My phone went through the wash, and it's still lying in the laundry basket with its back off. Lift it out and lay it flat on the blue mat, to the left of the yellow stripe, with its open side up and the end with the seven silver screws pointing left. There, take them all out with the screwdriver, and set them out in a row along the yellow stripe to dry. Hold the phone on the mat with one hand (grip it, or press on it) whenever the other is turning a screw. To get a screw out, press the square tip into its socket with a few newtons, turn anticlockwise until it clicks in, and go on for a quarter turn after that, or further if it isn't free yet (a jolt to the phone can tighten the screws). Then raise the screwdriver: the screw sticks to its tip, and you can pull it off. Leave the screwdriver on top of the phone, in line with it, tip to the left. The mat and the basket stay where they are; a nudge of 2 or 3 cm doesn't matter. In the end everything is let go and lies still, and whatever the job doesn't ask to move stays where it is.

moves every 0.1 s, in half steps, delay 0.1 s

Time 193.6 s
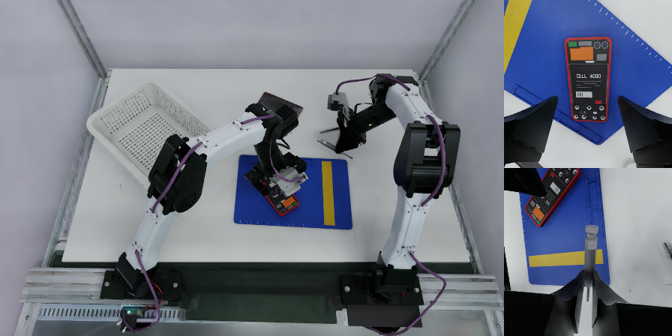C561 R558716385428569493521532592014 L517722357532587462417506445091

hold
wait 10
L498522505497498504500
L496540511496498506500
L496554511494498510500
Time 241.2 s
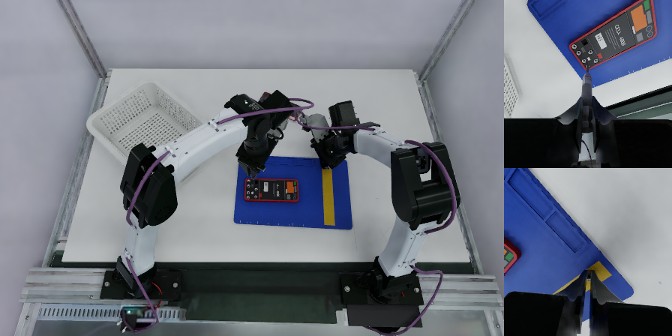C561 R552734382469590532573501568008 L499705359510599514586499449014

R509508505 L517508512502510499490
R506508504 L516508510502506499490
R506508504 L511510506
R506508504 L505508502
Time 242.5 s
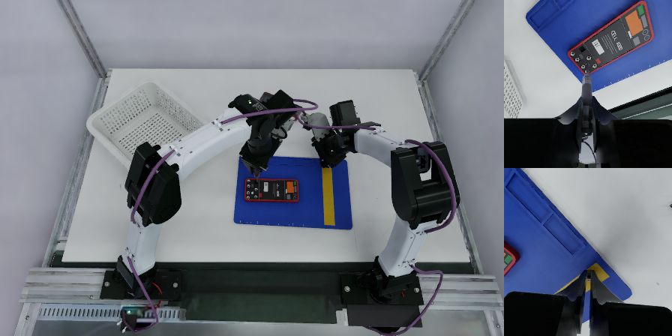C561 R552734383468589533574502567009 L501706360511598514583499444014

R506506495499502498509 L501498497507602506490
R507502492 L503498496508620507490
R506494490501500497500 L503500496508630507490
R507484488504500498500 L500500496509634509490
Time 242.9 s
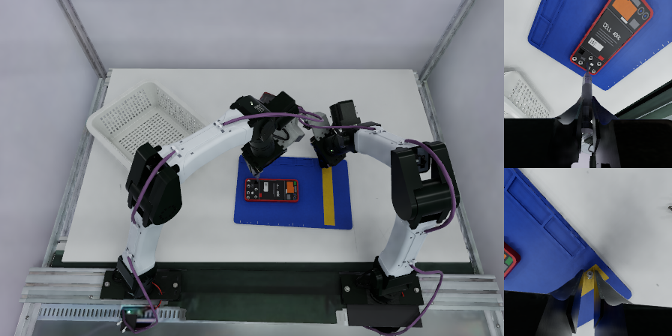C561 R552734384468589533574502567018 L502706360514598511553502415014

R507464486508500498500 L497500495509636509490
R507442486513500500500 L494500492507636510490
R494440472507506514505 L492500488504618509490
R478438462498510529505 L491496486503602507490
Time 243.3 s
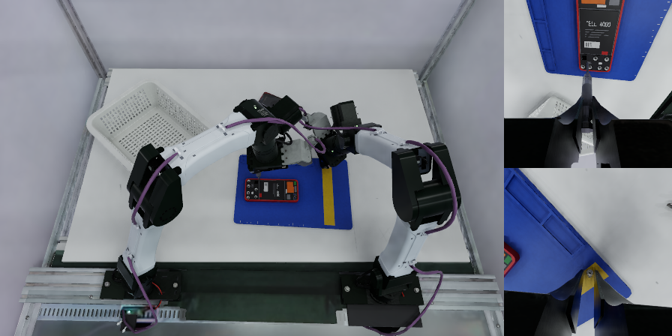C561 R552733383468588535575501566019 L503707362516599506496507400014

R464446453490514544500 L488508484497568508490
R451454443484516554500 L486520480491544509490
R443454441481516558500 L485528478487524510490
R437446446482514561500 L485542478484514512490
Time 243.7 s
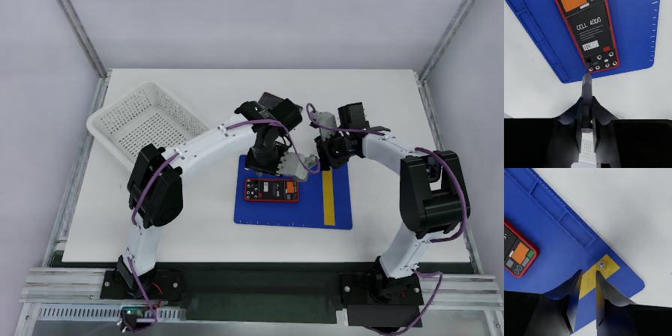C561 R550730379458585533579516559023 L504708362515599503464508407014

R435440451485514562500 L483540477484508512490
R435438451488514563500 L483536477485506511490
R438440448485514562500 L483524477487504510490
R440440447485512562500 L483516479488504508490
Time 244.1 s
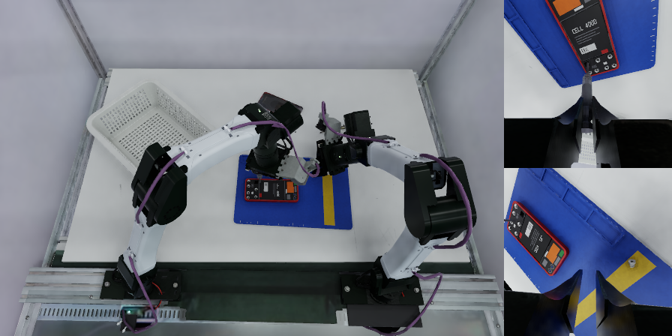C561 R544728372442576530578540548023 L504711362513599500461506408014

R440438448487512561500 L483516479490502507490
R443438449486512560500 L484516481490502507490
R440450453486506551500 L485514483490502507490
R443458463488500541500 L489510485494502505490
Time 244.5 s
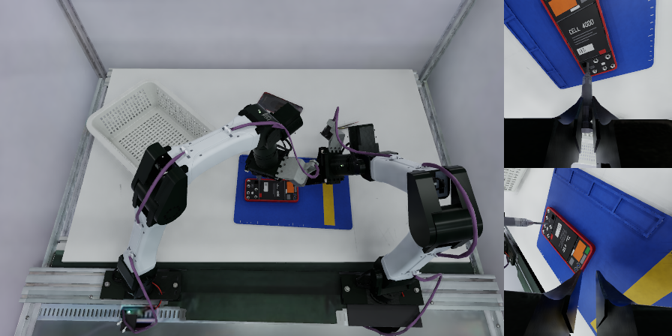C561 R538726364428563529570563535023 L503712361512599499460504408014

R452464474494496529500 L494506492
R454472482499490521500 L496504495
R456480486500486513500
R458488486498484510500
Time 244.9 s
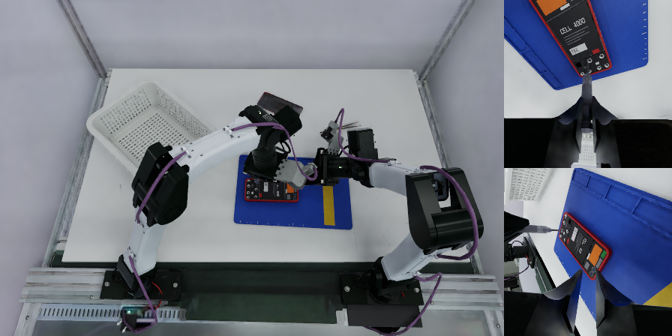C561 R533724363422556529563571531023 L502713360510599496459501409014

R468486489499486507500
R472480493503488505500
R474476497504488505500
R473482495504488503500
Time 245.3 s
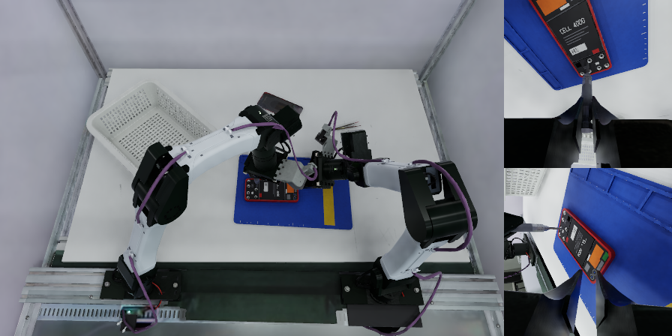C561 R531727362422557525562572530023 L502713360510599496459500409014

R475488494501488502500
R479490492500488500500
R482484495503490501500
R484480494504490503500
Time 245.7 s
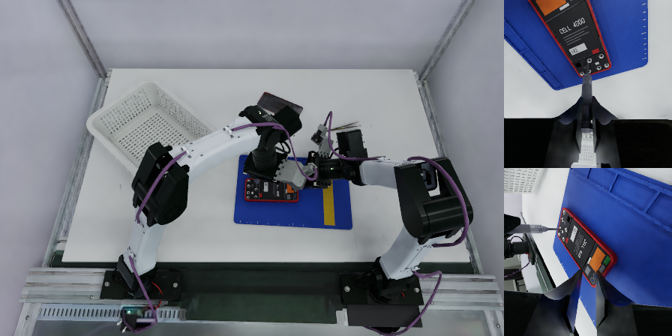C561 R529729362421558522562573530023 L502713360510599496459500409014

R488478493505492502500
R488478493505492502500
R488478493505492502500
R488478493505492502500
R489478496505492502500
R493478499505494502500
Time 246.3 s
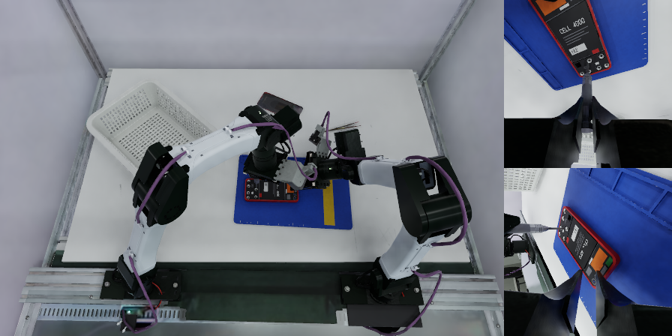C561 R528729361421558520561573531023 L502713360510599496459500409014

R496480502505496502500
R497484499
R499490498
R499494498
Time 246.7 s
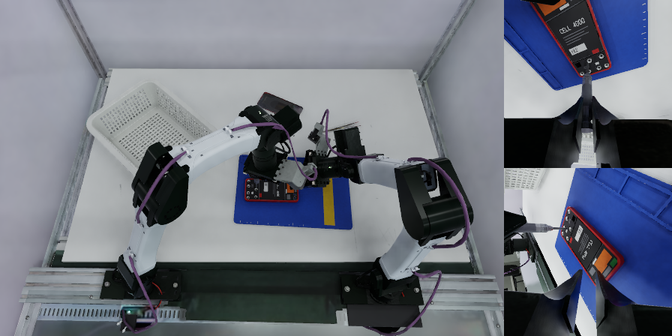C561 R528727361421558520561572534023 L502713360510599496459500409014

R499500498
hold
hold
hold
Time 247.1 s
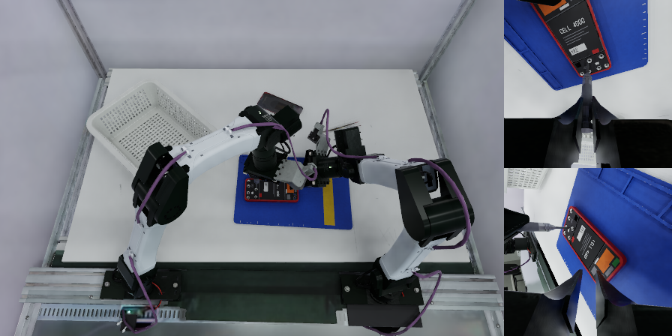C561 R527726361420557520560572534023 L502713360510599496459500409014

R495510504496502500500 L500502500
R491520509493502499500 L500506500499500503490
R493528508490502498500 L500510500
R494538505488502497500 L500512500497500504490
R498536501488502497500 L499512503
R501534502490502498500 L498518501495500504490
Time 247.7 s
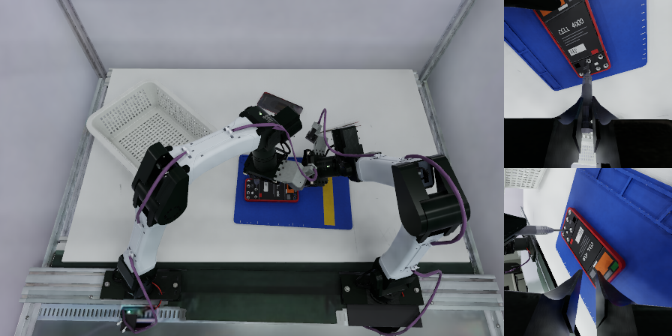C561 R527728362420558518560573533023 L502713359510599495459500409014

R502530504490502498500 L499522503495500504490
R502526504491502500500 L499518503
R503524501493502499500 L498520501495500504490
R504526500492504497500 L498520501495500504490
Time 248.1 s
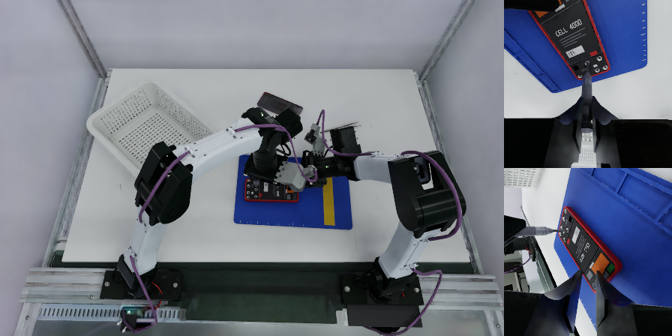C561 R526730362420558516560573532023 L502715359508599494459498409014

R505528497492504497500 L498524501495500504490
R505528497492504497500 L498524501496500506490
R505528497492504497500 L498524501496492506490
R507528497491504495500 L498524501496484506490
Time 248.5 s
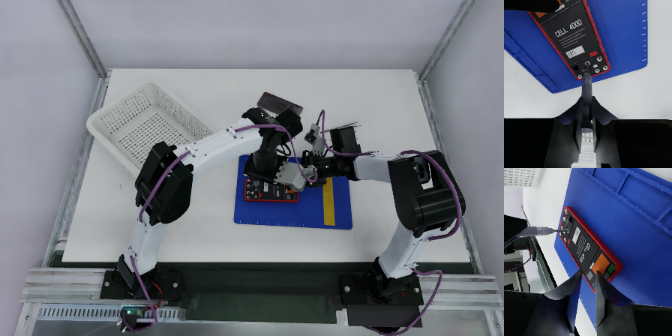C561 R526729362420558516559574532023 L502716359508599494459498409014

R507528497491504495500 L498522501496476506490
R507528497491504495500 L498522501496470506490
R510526498492506493500 L498522501495474504490
R512526497494506492500 L498522501495480504490
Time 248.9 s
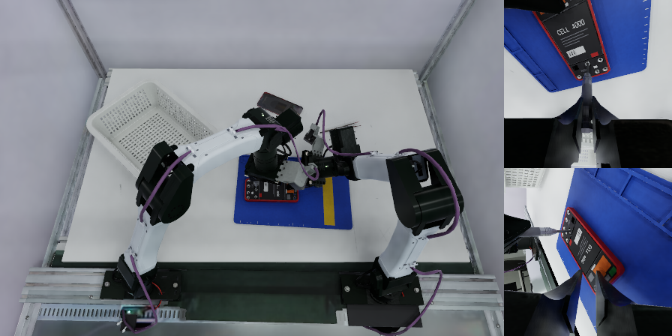C561 R525729362418555515557576532022 L502716359508600495466498406014

R511524495495504489500 L498522501495488504490
R513524494495504489500 L498522501495490504490
R513524494495504489500 L498522501495492504490
R513524494497504488500 L498522501495492504490
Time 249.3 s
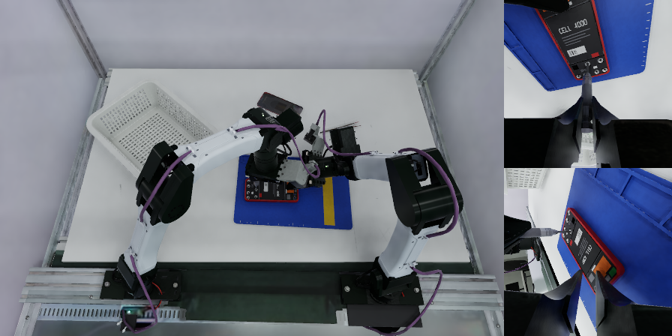C561 R525730362418555515557576531022 L502716359508600495470498405014

R513524494495504489500 L498520501495494504490
R513524494495504489500 L497520499495496504490
R511524495495504489500 L496520497494498505490
R513524494495504489500 L496520497494500505490
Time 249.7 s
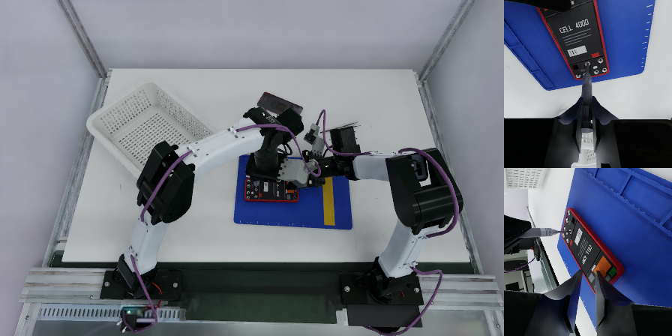C561 R525730362418555515557576531022 L502716359508600495472498404014

R513524494495504489500 L496520497495500504490
R513524494497504488500 L497520495495500504490
R511524495497504488500 L497520495495500504490
R513524494495504489500 L496520495495482504490
R513524494498504490500 L495520498495464504490
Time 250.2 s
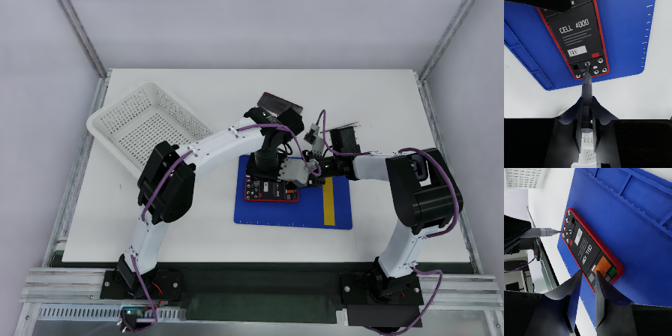C561 R525730362418555515557576531022 L502716359508600495472498404014

R511524495498504490500 L495520498496430506490
R513524494495504489500 L496520497496404506490
R513524494495504489500 L496520497498384505490
R513524494495504489500 L496520497497374504490
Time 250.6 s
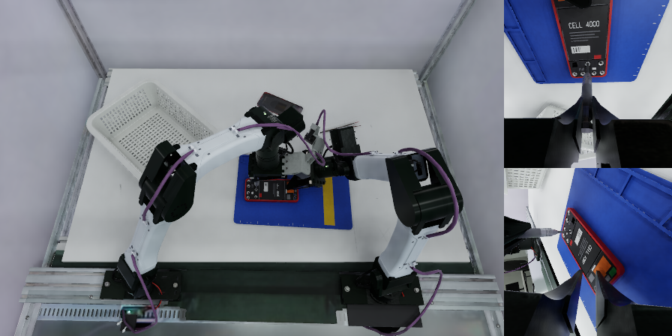C561 R525730362418555515557576531022 L502716359508600499500499400014

R511524495497504488500 L496520497497368504490
R513524494497504488500 L495520498498366505490
R513524494495504489500 L495520498498364505490
R513524494495504489500 L495520498498364505490
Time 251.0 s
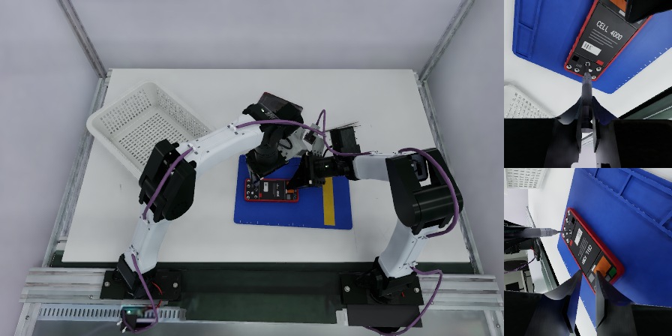C561 R525730362418555515557576531022 L502716359507600504556500417014

R513524494498504490500 L495522498498364505490
R513524494497504488500 L495522498499364507490
R513524494495504489500 L495522498499364507490
R513524494495504489500 L492522497499364507490
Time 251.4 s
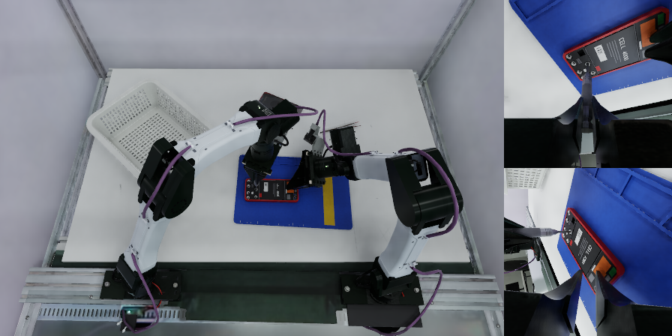C561 R525730362418555515557576531022 L502716359502600508593501464014

R513524494497504488500 L492522497499364507490
R513524494495504489500 L492522497499364507490
R513524494495504489500 L491522495499364507490
R513524494495504489500 L491522495499364507490
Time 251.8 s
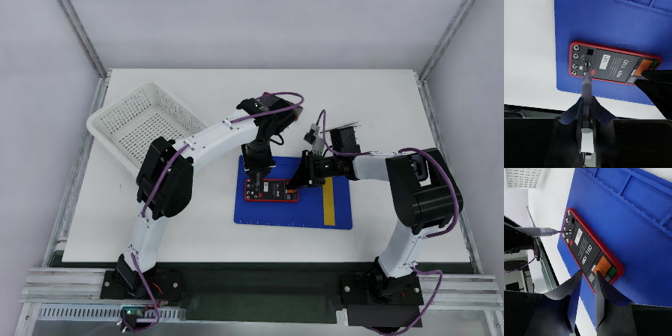C561 R525730362418555515557576531022 L501716359495600508597502525014

R513524494495504489500 L490522494499362507490
R511524495497504488500 L490522494500362509490
R513524494497504488500 L489522494500380509490
R513524494495504489500 L489522496499398507490
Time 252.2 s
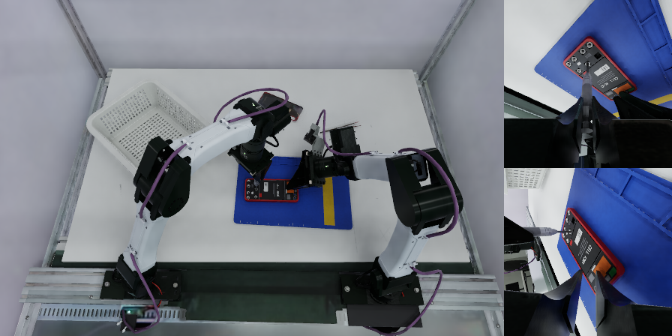C561 R525730362418555515557576531022 L501716359490599505564503577014

R513524494495504489500 L493518499500432504490
R513524494495504489500 L496514500500458504490
R513524494497504488500 L496512502502478504490
R511524495498504490500 L496508500501488502490
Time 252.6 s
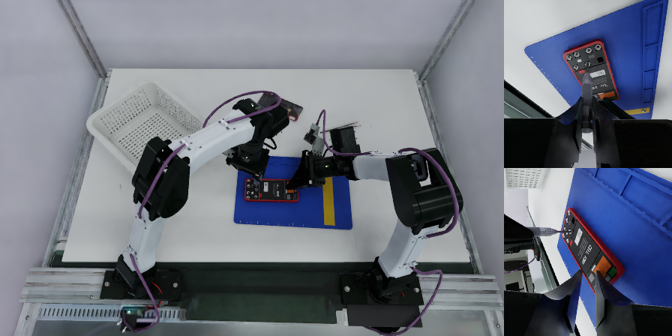C561 R525730362418555515557576531022 L501716359488599501536503593014

R513512499512500488500 L492480497507494497490
R513498500529498486500 L490452494514498491490
R513478500544494486500 L488438493515498489490
R514460502558492486500 L488424493516500488490
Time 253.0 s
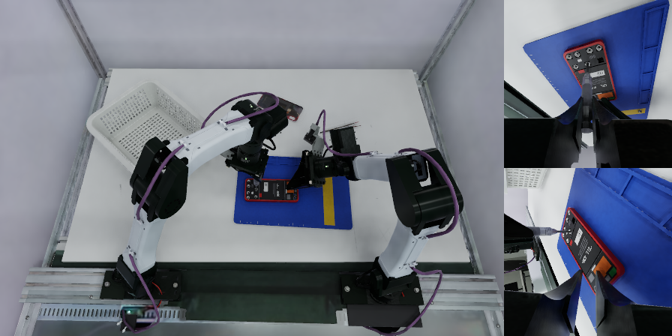C561 R525729362418555516557575534022 L501715359489599502532502595014

R504452509563488488500 L503426505508506479490
R489446519566484491500 L517438518499512470490
R472444529570478494500 L520452528486516467490
R464448532572476493500 L522458538480520463490
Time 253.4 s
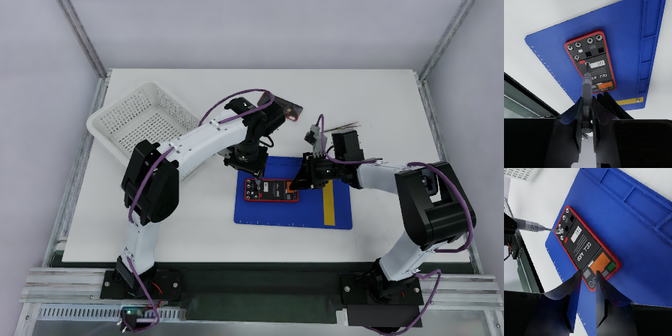C561 R527727362422558526561560551023 L502710358498600502533499594014

R463448535572476493500 L521468545478522464490
R462446538572478493500 L521478539475524465490
R461442540570478494500 L522480536482520471490
R463440539568480494500 L521476534490516474490
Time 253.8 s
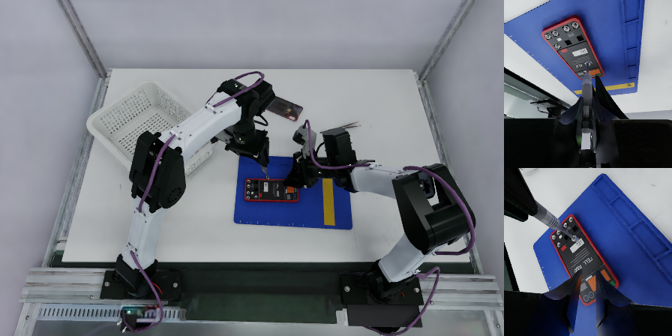C561 R522725366423556531558540571023 L506709368514599492538502593014

R469442537559482499500 L514474524496512482490
R470450534555484500500 L505470511499508487490
R468458531551484500500 L499472503500506491490
R467466524548484499500 L495474498500506496490
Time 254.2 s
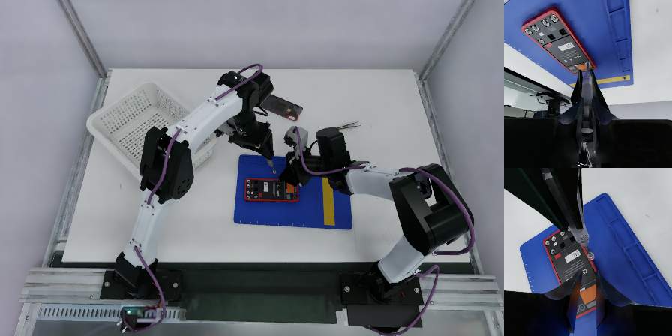C561 R518723369423552537553521582023 L509709372522597487541503591014

R470474516540486501500 L493474499503504496490
R474482510531488501500 L492476502
R477484507524490504500 L492476502
R475484503520488504500 L494476501
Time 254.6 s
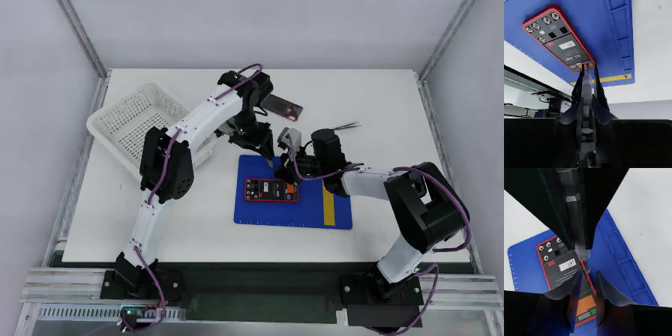C561 R515723371422549539549508587023 L509709372522597486542503591014

R476484500518488505500 L496478502
R479480499516490506500 L499480503
R482474500514492507500 L501482502
R485472501512494507500 L500486500
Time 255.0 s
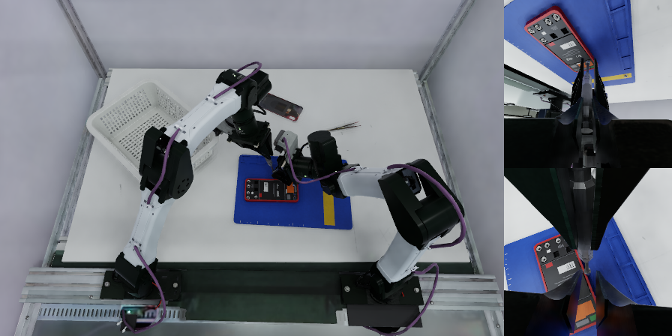C561 R513724371421549538546505589023 L508708372522596486543503590014

R487474500511494508500 L500486500
R487474500511494508500 L500488500
R488474499510494506500 L500488500
R489478496510494506500 L500490500
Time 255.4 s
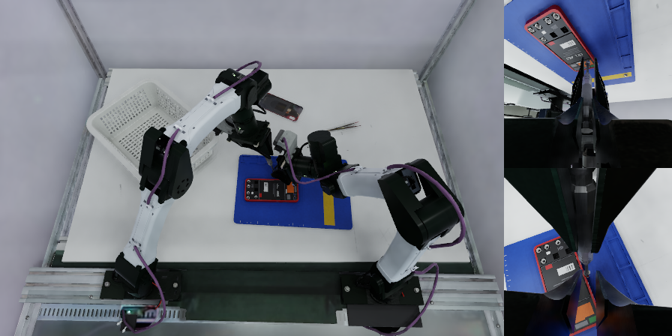C561 R513724372421547539546504589023 L508707372523596487543502590014

R491482495506496504500
R494484496504496505500
R495482498 L500506500
R497484499 L500506500
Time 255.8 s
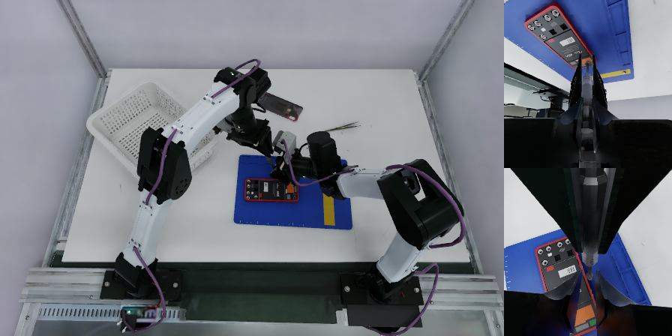C561 R512723371420546539544502590023 L508705372524596488543501590014

R500486500 L500506500
R501492502 L500506500
L500506500
R503504501 L500506500
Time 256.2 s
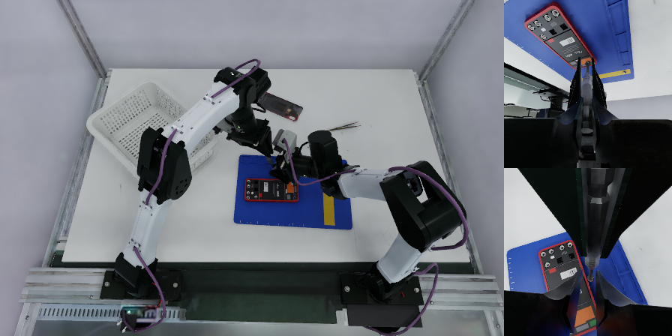C561 R511721371419543539543501590023 L508705372524596488543501590014

R503504501 L500506500
R503504501 L500506500
R503504501 L500506500
R503504501 L500504500
R503504501 L500504500
R503504501 L500504500
L500504500
L500504500
R502504499499500498485 L500504500
R502504499499500498485
R500504500499500498489 L500504500
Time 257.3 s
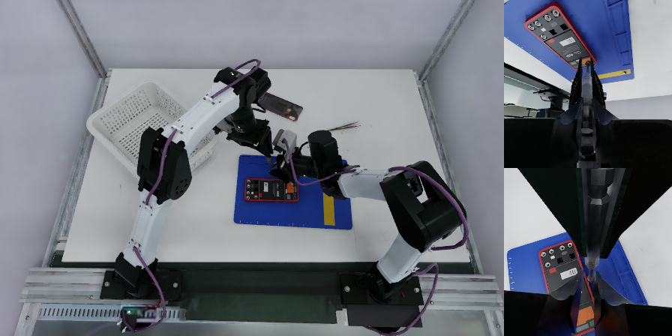C561 R511721371419543539543501590014 L508705372524596488543501590014

hold
L502502504
hold
R504508498 L497496504
R505514497496502497500 L491492504
R509522496494502496500 L485476505503496496490
R513530494491504495500 L478460506506496495490
R514536493489504494500 L474450506508494494490
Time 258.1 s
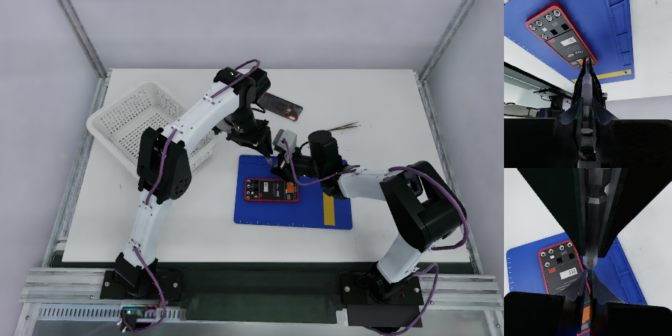C561 R511721371419543539543501590009 L508705372524596487543502590014

R515542491489504494500 L469436506513494494490
R545538497485512483500 L476454491523494507490
R572530502482518471500 L485480474530494521490
R570520507486518471500 L494500472528494522490
